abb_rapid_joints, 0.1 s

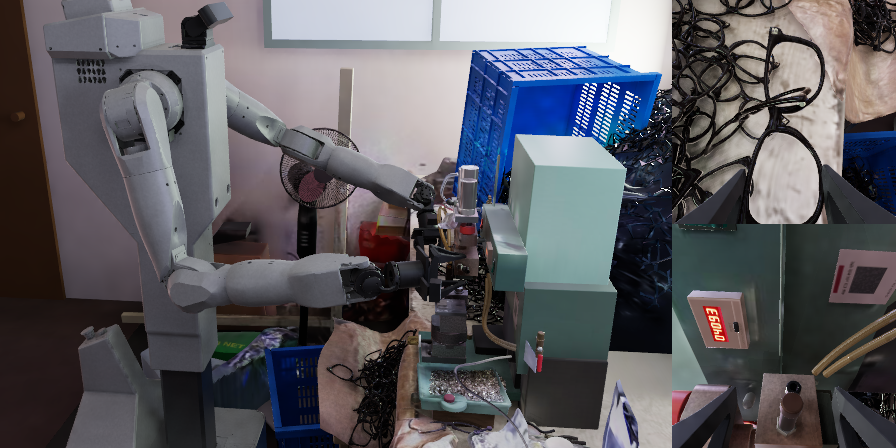R joints -14 -8 -14 87 -102 -32 -13, 750 -326 310, 95 31 1, 1 0 -100, 59. L joints 48 37 -60 -54 23 1 61, 708 207 109, 14 -72 -68, -98 -19 0, 48. Camera 642 -1749 927, -11 93 -34, 99 11 0
T_ROB_R: MoveAbsJ [-13.8,-8.3,-14.1,86.8,-101.9,-32.1,-13.3], vmax, fine, tool0;
T_ROB_R: g_MoveTo 59.5;
T_ROB_L: MoveAbsJ [47.7,37.3,-60.4,-53.7,23.3,1.0,61.2], vmax, fine, tool0;
T_ROB_L: g_MoveTo 47.7;

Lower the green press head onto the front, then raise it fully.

T_ROB_R: g_MoveTo 59.9;
T_ROB_L: MoveAbsJ [46.8,40.3,-57.8,-58.6,25.9,7.7,56.9], vmax, fine, tool0;
T_ROB_L: g_MoveTo 30.1;
